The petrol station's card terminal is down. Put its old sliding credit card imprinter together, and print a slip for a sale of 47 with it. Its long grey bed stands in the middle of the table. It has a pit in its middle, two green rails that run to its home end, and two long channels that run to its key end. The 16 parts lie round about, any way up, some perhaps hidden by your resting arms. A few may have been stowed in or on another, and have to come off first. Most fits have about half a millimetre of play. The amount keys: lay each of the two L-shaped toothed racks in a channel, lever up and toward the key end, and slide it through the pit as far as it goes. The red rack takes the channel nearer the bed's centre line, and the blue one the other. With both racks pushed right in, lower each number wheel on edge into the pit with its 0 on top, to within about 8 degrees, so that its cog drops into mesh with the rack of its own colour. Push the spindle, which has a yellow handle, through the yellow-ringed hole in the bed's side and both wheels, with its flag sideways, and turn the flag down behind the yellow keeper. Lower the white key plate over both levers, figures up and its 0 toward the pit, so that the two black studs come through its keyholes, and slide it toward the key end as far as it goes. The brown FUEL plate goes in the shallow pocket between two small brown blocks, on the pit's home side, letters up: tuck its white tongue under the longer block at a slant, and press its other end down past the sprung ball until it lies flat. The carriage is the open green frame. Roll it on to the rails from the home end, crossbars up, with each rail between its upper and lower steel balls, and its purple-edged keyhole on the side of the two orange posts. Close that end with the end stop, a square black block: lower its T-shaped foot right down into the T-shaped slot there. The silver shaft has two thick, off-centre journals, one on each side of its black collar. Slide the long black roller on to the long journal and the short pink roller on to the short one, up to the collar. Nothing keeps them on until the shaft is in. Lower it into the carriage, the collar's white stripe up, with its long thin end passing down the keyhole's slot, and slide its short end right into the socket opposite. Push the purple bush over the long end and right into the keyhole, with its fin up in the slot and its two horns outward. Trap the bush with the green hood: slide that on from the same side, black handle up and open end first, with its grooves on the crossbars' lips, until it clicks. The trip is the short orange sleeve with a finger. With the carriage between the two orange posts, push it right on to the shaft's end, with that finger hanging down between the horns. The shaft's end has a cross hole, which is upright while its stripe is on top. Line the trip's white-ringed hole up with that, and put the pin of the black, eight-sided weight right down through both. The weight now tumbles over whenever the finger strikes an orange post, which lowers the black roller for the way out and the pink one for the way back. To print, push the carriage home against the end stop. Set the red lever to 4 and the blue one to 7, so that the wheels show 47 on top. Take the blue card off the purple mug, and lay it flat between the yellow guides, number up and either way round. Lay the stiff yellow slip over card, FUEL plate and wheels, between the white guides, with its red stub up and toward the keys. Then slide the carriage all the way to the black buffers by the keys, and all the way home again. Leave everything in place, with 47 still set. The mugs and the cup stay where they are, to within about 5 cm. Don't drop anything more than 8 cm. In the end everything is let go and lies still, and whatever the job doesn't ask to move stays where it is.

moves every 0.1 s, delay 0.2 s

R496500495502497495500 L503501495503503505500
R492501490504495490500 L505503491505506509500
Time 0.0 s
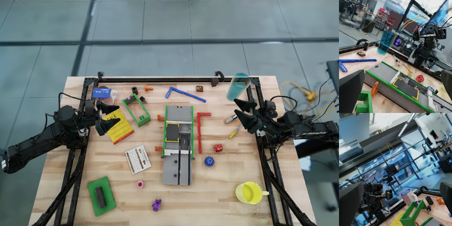C565 R560669335415470544525551583081 L444687336596500529526456414081

R494502493503496492500 L504501493504505507500
R494503493503496492500 L504501493504505507500
R492504491504495490500 L505502490505506509500
R494503493503496493500 L504501493504504507500
R495505494503496492500 L504501493504504507500
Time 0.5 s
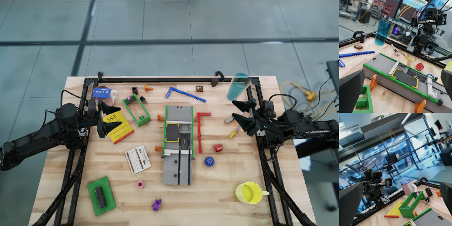C565 R557669331408481535525542587081 L446689332597512520523467409081

R493508492504494489500 L505503491505506510500
R495506493503495492500 L504502493504505507500
R495506493503496493500 L504501494504504507500
R493508492504495490500 L505502491505505509500
R495506495503496492500 L504500493504505507500
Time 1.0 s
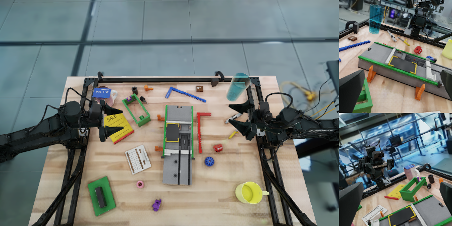C565 R554672328404492528523534591081 L449690329596524514520476405081

R495507494503496492500 L504501494505505507500
R494509493504495490500 L505502491505506509500
R496507495502496493500 L503501492504504506500
R496508495503496492500 L503501493504504507500
R495510493504495489500 L505502491505506509500
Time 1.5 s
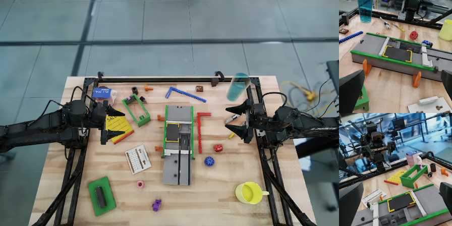C565 R552676324402506519520525595081 L451690324593536508513487402081

R497507495503496492500 L504500493504505507500
R497508496503496493500 L504501493505504507500
R496510495503495491500 L505501492505505509500
R497509496503496492500 L503501494504504506500
R498508496503496493500 L502500496503503504500
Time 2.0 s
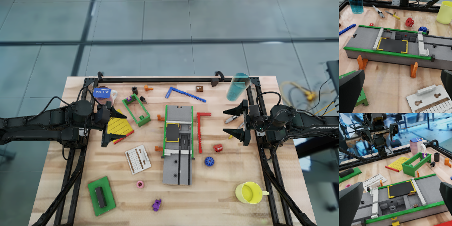C565 R550680322403520512516518597081 L453691321587549504506496400081

R497508497503496492500 L502501496502502504500
R497509496503496492500 L502500496502502503500
R498509497503496493500
R499509498503496493500
R499508498503496494500
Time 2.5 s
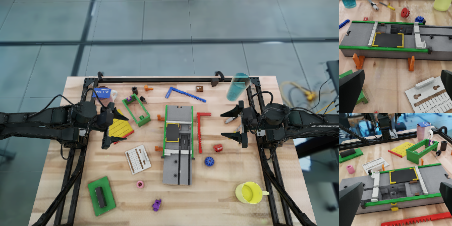C565 R549684320405531507511511599081 L454692319585553502502500400081

R499507497502497494500
R499506498502498495500
R499505498502498495500
R499506499502498496500
R499505499501498496500
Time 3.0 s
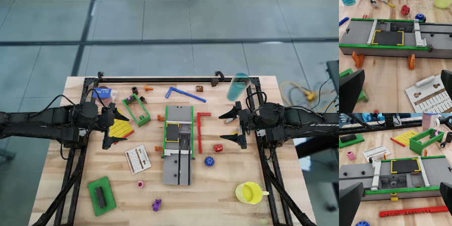C565 R548687319409540503506506600081 L454693319584554502502500400081

R499505498501498496500
R499504498501498496500
R500503499501498497500
R500504500501499497500
R500505499501498497500
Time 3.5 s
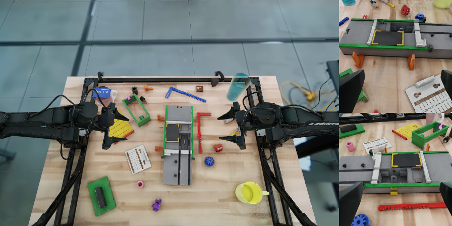C565 R548689318411546501503504600081 L454693319584554502502500400081

R499505499502498497500
R499504499502498497500
R499504499501498496500
R500504498501498496500
R500504499502498497500
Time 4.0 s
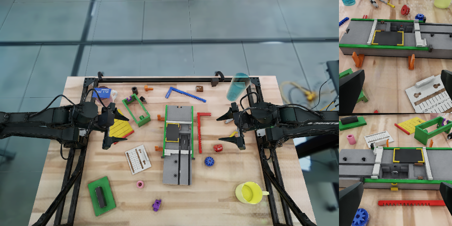C565 R547691318414551499500501600081 L454693319584554502502500400081

R500503499
hold
hold
hold
hold
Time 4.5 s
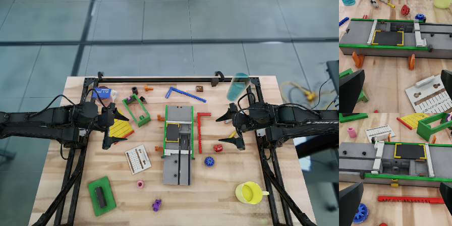C565 R547692317415553498498500600081 L454693319584554502502500400081

hold
R499502503500501498500
R497509511502502495500
R494519523505502491500
R494527533506502487500
R496533541505502484500
R501538546503503482500
R506540548501502483500
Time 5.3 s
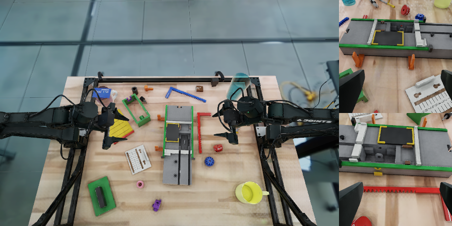C565 R545703330427568505501494600081 L454693319584554502502500400081

R511540547499502484500
R514538542497501487500
R515533535495501490500
R514526525495500493500
R509516515497500496500
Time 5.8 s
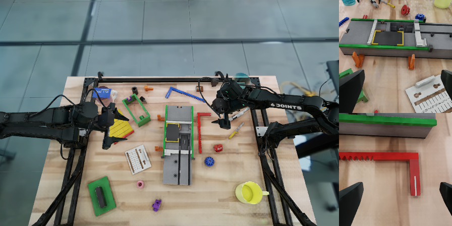C565 R551723351447585504503497600081 L454693319584554502502500400081

R504506506
hold
hold
hold
hold
